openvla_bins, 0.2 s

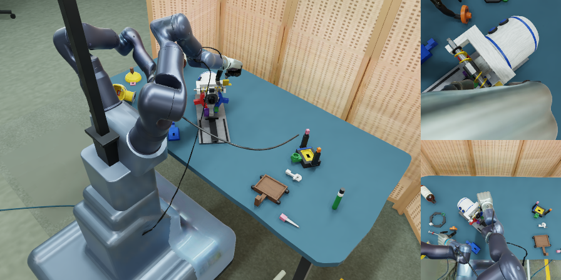R 54 -257 1441, -36 49 80, 56 -58 60, 51, tips -12 85 128, -27 127 150, -30 77 98, -43 78 81, -58 81 72. L -204 -189 1564, 62 24 75, -69 -29 66, 61, tips -1 82 130, 14 130 150, 17 78 90, 32 83 76, 51 85 69. Camera 994, 1 -72 -69

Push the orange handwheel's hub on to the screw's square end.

128 128 128 128 128 128 148 128 128 128 128 128 128 128 128 128 128 128 128 128 128 128 133 131 134 128 128 128 178 128 128 128 128 128 128 128 128 128 128 128 128 128 128 128
